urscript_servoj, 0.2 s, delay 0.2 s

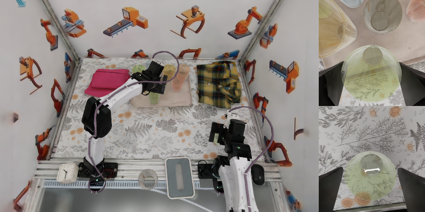R joints -8 28 22 -44 0 0, 166 -331 65, 64 -9 -77, -15 -99 0, 95. L joints -38 116 101 -38 -16 -17, 424 27 128, 62 -14 -78, -24 -97 -1, 84. Camera -137 -6 946, 48 0 -88, 1 -100 0
servoj([-0.1363, 0.4872, 0.3901, -0.7673, -0.0012, 0.0006]) # right
rq_move(1) # right
servoj([-0.6632, 2.0292, 1.7606, -0.6576, -0.2803, -0.2933]) # left
rq_move(32) # left

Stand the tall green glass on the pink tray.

rq_move(11) # right
servoj([-0.6648, 2.0228, 1.7560, -0.6601, -0.2779, -0.2902]) # left
rq_move(127) # left
